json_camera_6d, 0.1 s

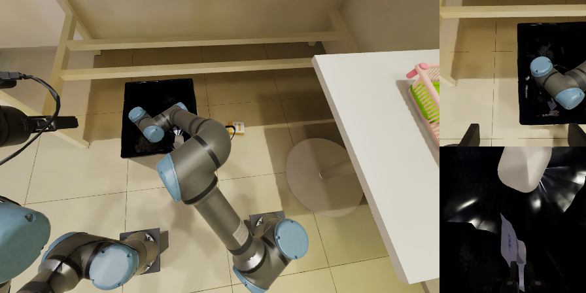R -286 3 1066, 30 47 83, 84 -55 1, 8. L -414 -58 456, -12 -16 98, 99 -9 11, 88. Camera 512, 6 -35 -93
{"right": {"position": [-0.286, 0.003, 1.066], "rotation": [-0.461, -0.692, 0.555, 0.836, -0.549, 0.010], "gripper": 0.008}, "left": {"position": [-0.414, -0.058, 0.456], "rotation": [-0.074, -0.983, -0.167, 0.990, -0.093, 0.108], "gripper": 0.088}}

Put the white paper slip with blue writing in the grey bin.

{"right": {"position": [-0.300, 0.037, 1.121], "rotation": [-0.470, -0.669, 0.576, 0.838, -0.544, 0.052], "gripper": 0.000}, "left": {"position": [-0.414, -0.058, 0.456], "rotation": [-0.074, -0.983, -0.167, 0.990, -0.093, 0.108], "gripper": 0.088}}
